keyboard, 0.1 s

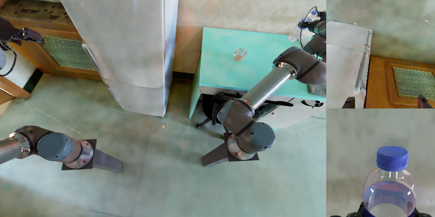R 1040 734 1048, 14 48 87, 99 0 -16, 59. L -542 435 514, -2 87 49, -100 -1 -2, 87. Camera 866, -1 90 44, 100 1 0

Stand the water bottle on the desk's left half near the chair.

R> r5 s3 x40
